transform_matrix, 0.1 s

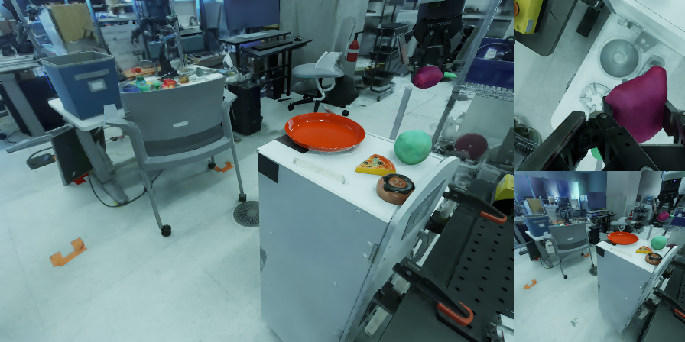R 505 -191 524, -13 -4 -99, 83 54 -13, 46. Camera 330 464 687, 61 -53 -59, -67 -74 -2
matrix: -0.538 0.833 -0.131 0.505 0.842 0.538 -0.044 -0.191 0.033 -0.134 -0.990 0.524; gripper: 0.046

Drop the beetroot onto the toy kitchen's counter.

matrix: -0.651 0.755 -0.083 0.491 0.759 0.650 -0.038 -0.226 0.026 -0.088 -0.996 0.458; gripper: 0.006
